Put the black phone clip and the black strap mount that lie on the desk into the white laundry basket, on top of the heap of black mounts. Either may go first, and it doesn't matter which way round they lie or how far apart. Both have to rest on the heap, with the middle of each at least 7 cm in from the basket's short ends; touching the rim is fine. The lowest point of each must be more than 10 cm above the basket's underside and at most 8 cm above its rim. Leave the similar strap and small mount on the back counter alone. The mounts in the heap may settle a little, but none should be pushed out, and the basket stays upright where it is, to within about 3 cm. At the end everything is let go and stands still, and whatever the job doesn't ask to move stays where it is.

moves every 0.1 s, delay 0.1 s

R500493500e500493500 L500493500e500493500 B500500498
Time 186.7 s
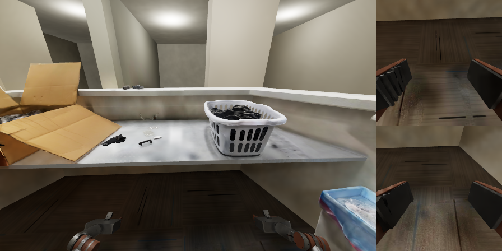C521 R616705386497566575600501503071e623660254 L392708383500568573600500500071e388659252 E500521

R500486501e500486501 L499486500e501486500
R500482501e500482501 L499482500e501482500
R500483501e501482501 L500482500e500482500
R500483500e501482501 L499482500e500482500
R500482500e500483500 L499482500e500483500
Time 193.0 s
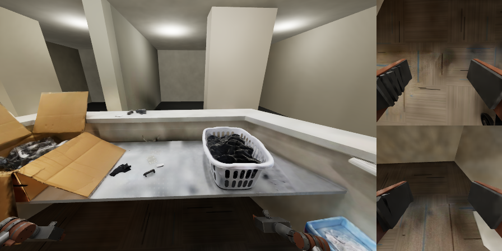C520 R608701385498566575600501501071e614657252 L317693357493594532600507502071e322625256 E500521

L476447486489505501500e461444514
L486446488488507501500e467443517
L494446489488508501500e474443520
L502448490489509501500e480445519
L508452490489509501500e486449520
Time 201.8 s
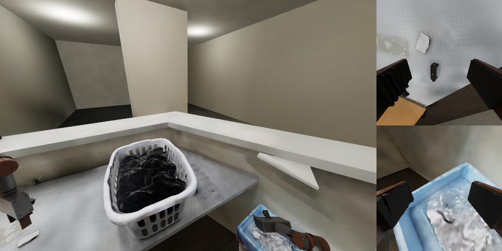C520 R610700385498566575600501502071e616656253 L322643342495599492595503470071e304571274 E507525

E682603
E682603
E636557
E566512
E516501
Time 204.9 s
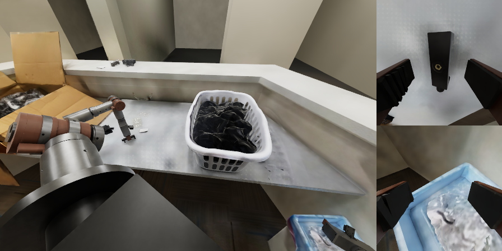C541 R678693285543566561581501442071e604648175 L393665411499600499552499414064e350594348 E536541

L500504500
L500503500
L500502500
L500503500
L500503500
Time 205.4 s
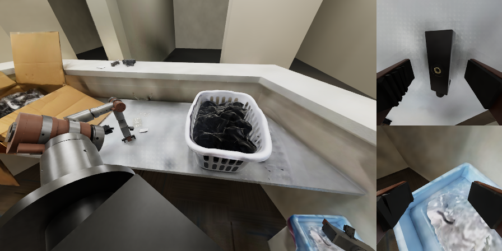C541 R678693285543566561581501442071e604648175 L393667411499600499552499415064e351594347 E536541

L500502500
L500502500
L500502500
L500502500
L500502500
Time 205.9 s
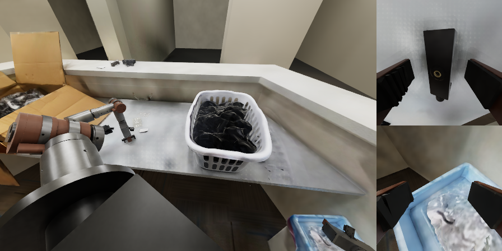C541 R678693285543566561581501442071e604648175 L393669411499600499552499415064e351595347 E536541

L500502500
L500502500
L500502500
L500502500
hold
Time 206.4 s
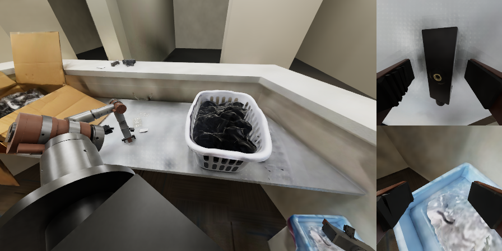C541 R678693285543566561581501442071e604648175 L393670411499600499552499415064e351595347 E536541

hold
hold
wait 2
L500500500500500500460
L500500500500500500460
L500500500500500500460
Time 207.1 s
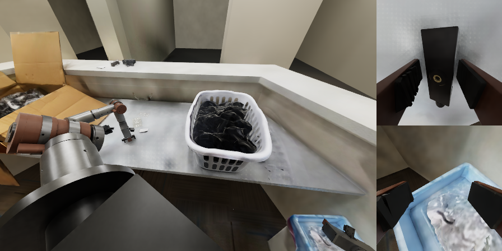C541 R678693285543566561581501442071e604648175 L393670411499600499552499415027e351595347 E536541

L500499500500500500473
L500499500500499500474
L500500500500500500474
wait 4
L500488500
L500476500
L503463501
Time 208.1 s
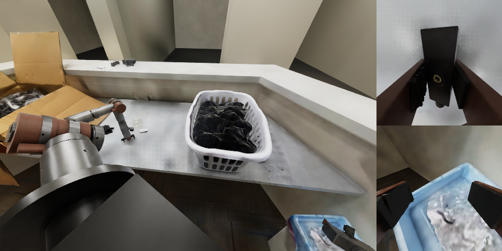C541 R678693285543566561581501442071e604648175 L392666411499600499552499415027e351594348 E536541

L505454502
L514447504502499499490
L522442505502498499490
L532444507502497498490
L539448508503497498490
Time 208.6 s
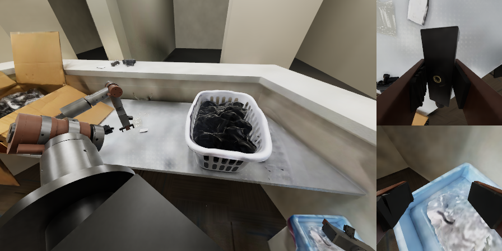C541 R678693285543566561581501442071e604648175 L402638412501600500556499417027e353586357 E536541

L545453508503497498490
L548456508503497498490
L548457509503497498490
L549458509503496497490
L549458509503496498490
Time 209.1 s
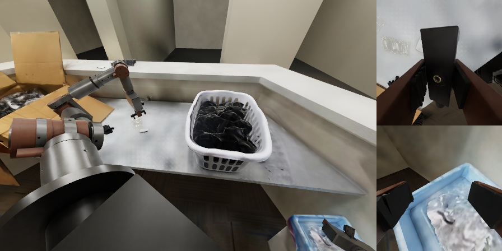C541 R678693285543566561581501442071e604648175 L428614416506600505562501421027e363567374 E536541

L548458508502497498490
L550459508503497498490
L550462508503496498490
L553468509503496498490
L556472509503496498490
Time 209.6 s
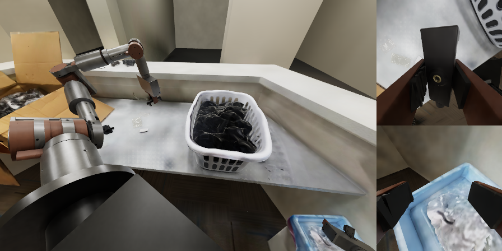C541 R678693285543566561581501442071e604648175 L457594421511599510568500426027e380538384 E536541

L557479509502496499490
L560483510502497499490
L561491510502497499490e557468505
L562495510503496499490e558477504
L562497509503496498490
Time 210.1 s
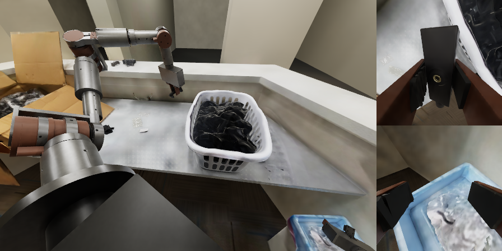C541 R678693284543566561581501442071e604648175 L489586426513598516573501432027e408516387 E536541

L562498509502496498490
L562500509502497499490
L563501509502498499490
L559511508
L554522508
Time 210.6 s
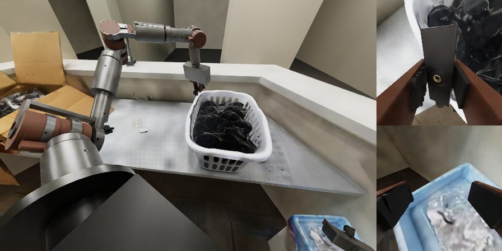C541 R678693284543566561581501441071e604648175 L523586432516597520577500436027e440513385 E536541

L539533505
L527541504
L515540501
L507538500
L502532500
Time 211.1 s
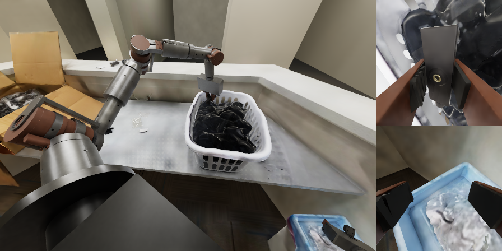C541 R678693284543566561581501441071e604648175 L537606434516597520576500436027e457522385 E536541

L500527499
L499520499
L499516500
L500508500
hold
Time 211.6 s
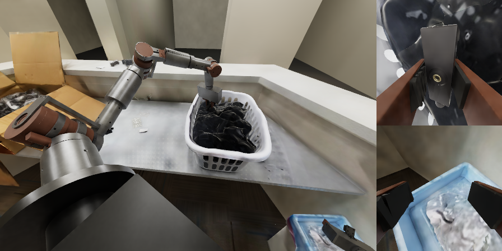C541 R678693284543566561581501441071e604648175 L537616434516597519576500436027e459527386 E536541

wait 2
L500501500
L500502500
L500502500
L500502500
L500502500
L499502500
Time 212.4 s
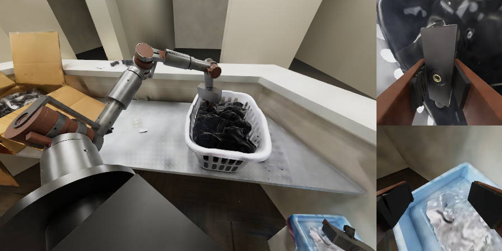C541 R678693284543566561581501441071e604648175 L538617434516597520577500436027e459527386 E536541

L499502500
L500502500
L500502500
L500502500
L500502500
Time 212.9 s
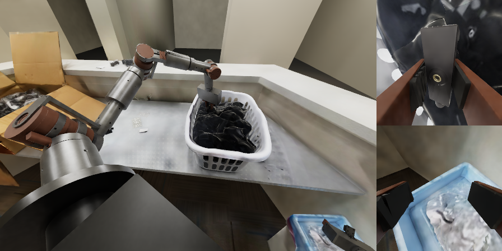C541 R678693284543566561581501441071e604648175 L538618434516597520577500436027e459528387 E536541

L500502500
L500502500
L500502500
L500502500
L500502500
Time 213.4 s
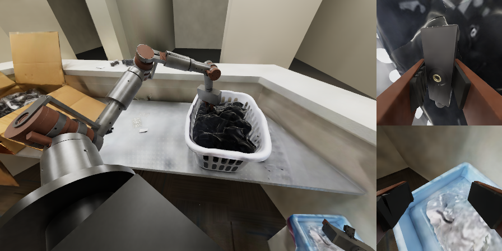C541 R678693284543566561581501441071e604648175 L538619434516597520577500436027e459529387 E536541

L500502500
L500503500
L500503500
L500502500
L500502500
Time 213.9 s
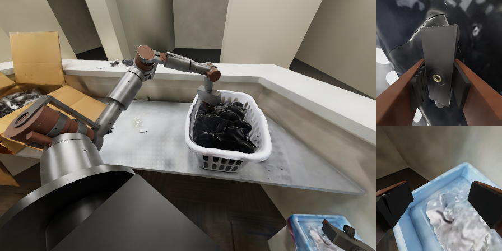C541 R678693284543566561581501441071e604648175 L538620434516597520577500436027e459529387 E536541

L500500500
L500500500
L500500500
L500498499
L499498499
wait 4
L500500500500500500540
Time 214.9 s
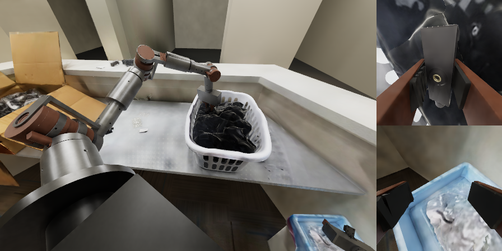C541 R678693284543566561581501441071e604648175 L538620433516597520577500436027e459529387 E536541

L500500500500500500540
L501499500500500500534
L500499500500500500509
hold
hold
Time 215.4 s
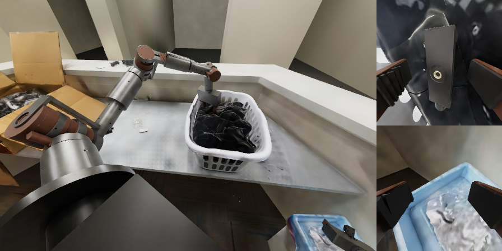C541 R678693284543566561581501441071e604648175 L538620433516597520577500436071e459528387 E536541

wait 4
L500489499
L499478499
L497465498
L495456496
L484450495
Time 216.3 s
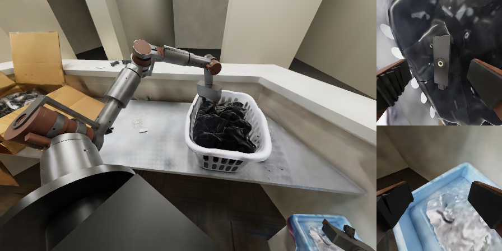C541 R678693284543566561581501441071e604648175 L536607432515597520577501436071e453522386 E536541

L472448493
L458461493500502500500
L448474492500503501500
L442487493500503502500
L440497492500504502500
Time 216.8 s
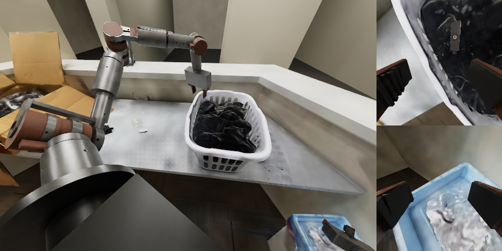C541 R678693284543566561581501442071e604648175 L512590428514597519574502432071e430513386 E536541

L439501493500504502500
L439501493499504502500
L440502492499505503500
L440503493499505503500
L440505494499505502500
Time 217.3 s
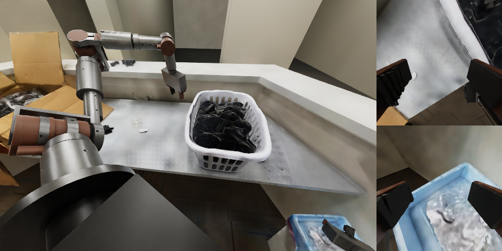C541 R678693284543566561581501442071e604648175 L478592424509598517567507426071e399522387 E536541

L441507496500505502500
L442510498500504502500
L442513499499504502500
L443515501499505502500
L443517503499504501500
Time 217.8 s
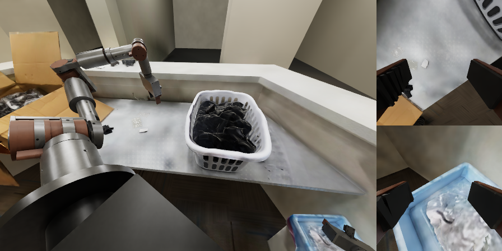C541 R678693285543566561581501442071e604648175 L445598423504599515558510419071e374545382 E536541

L443520504499504502500
L444521505500504502500
L444522504499504502500
L443521505499504502500
L443521505499504502500
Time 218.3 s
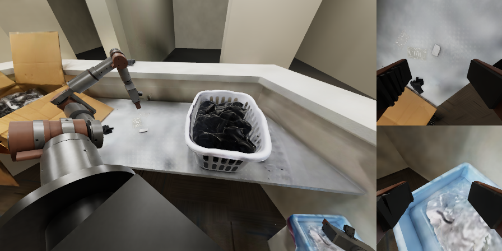C541 R678693285543566561581501442071e604648175 L414608426501599515549512414071e362572372 E536541

L443521505500504502500
L443521505500504503500
L443521505499504503500
L443520505499504503500
L443520504500503503500
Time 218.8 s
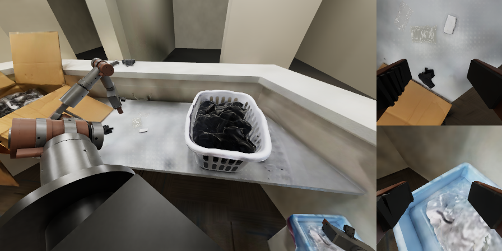C541 R678693285543566561581501442071e604648175 L382620429496599514540514409071e356586360 E536541

L443521504500502502500
L443523504499502501500
L449527504
L455531503
L465534502
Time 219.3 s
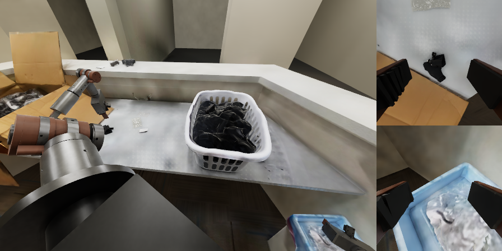C541 R678693285543566561581501442071e604648175 L354633433495599514536515408071e352591351 E536541

L473536501
L483536500
L490534499
L495528499
L499524499
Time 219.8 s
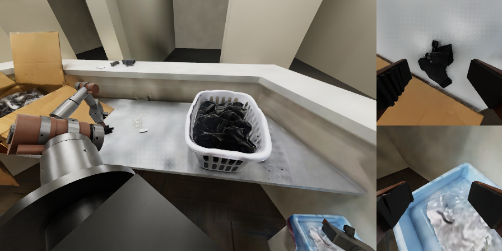C541 R678693285543566561581501442071e604648175 L345652433495599514537515408071e351594347 E536541

L500519499
L500514499
L500507499
Le503505500
Le503504500
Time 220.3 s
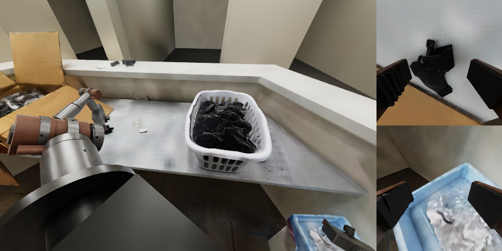C541 R678693285543566561581501442071e604648175 L345658433495599514537515408071e351596346 E536541

hold
hold
hold
L500503501
L501506502500501501500
L501506502
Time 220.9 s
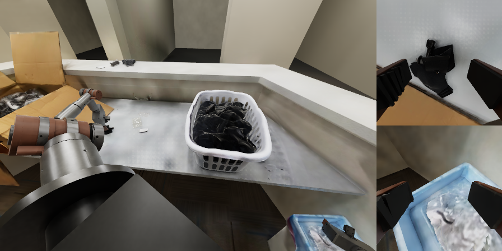C541 R678693285543566561581501442071e604648175 L345659434494599514536515408071e352597347 E536541

L501503502
L500503501
L500505501
L500504501
L500504500
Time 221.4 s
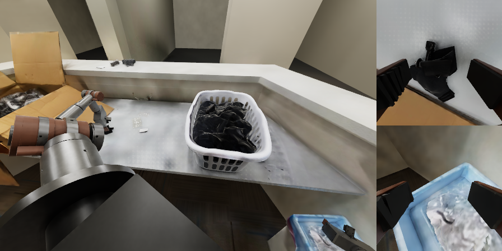C541 R678693285543566561581501442071e604648175 L345661434494599514536515408071e353598347 E536541

L500504500
L500503500
L500503501
L500502501
L500502500
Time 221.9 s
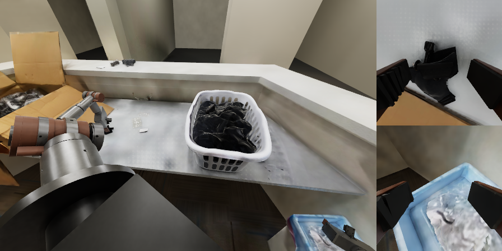C541 R678693285543566561581501442071e604648175 L345663434494599514536515408071e353598347 E536541

L500502500
L500502500
L500502501
L500502501
L499502500
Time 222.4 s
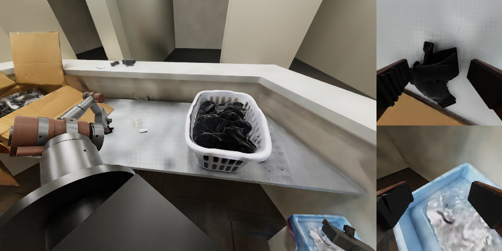C541 R678693285543566561581501442071e604648175 L345665435494599514536515408071e353598347 E536541

L500502500
L500502500
L500502500
L500502501
hold
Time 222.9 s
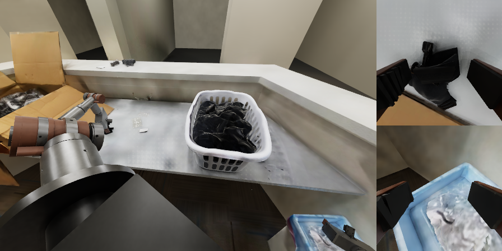C541 R678693285543566561581501442071e604648175 L345666435494599514536515408071e353599347 E536541

hold
hold
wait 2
L500500500500500500460
L500500500500500500460
L500499499500500500460
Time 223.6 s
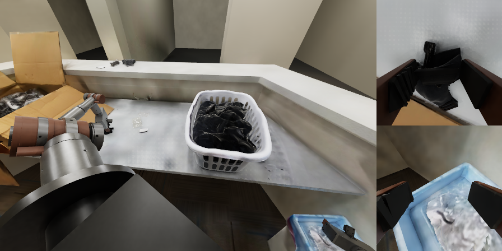C541 R678693285543566561581501442071e604648175 L345666435494599514536516408045e354599348 E536541

L500499500500500500460
L500500500500500500460
L500500500500500500460
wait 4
L500488500
L500477500
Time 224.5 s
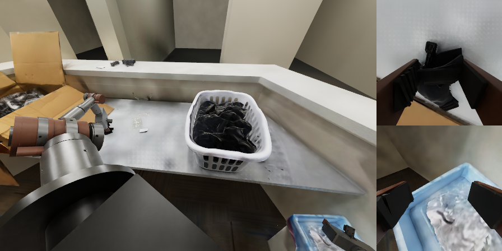C541 R678693284543566561581501442071e604648175 L345665434494599513536514408045e353598348 E536541

L503465500
L506455500
L516449500501499500490
L526446499
L538453498501497500490
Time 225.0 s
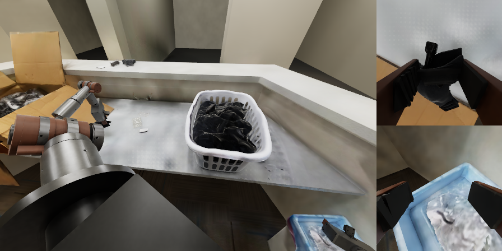C541 R678693285543566561581501442071e604648175 L351641433494599513538514408045e352593351 E536541

L547460497501495500490
L552467495501495500490
L555472495501494500490
L556473495500494500490
L557473495500495500490
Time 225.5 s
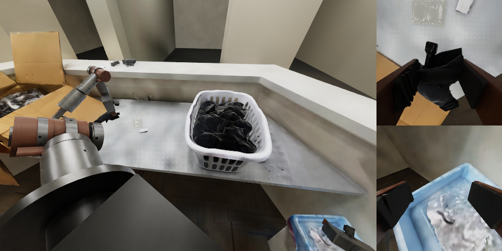C541 R678693285543566561581501442071e604648175 L380624430492599513549515414045e356586360 E536541

L556474495501495500490
L556473495501494500490
L556473494500494500490e513459528
L556473494500494501490
L555473494500494501490
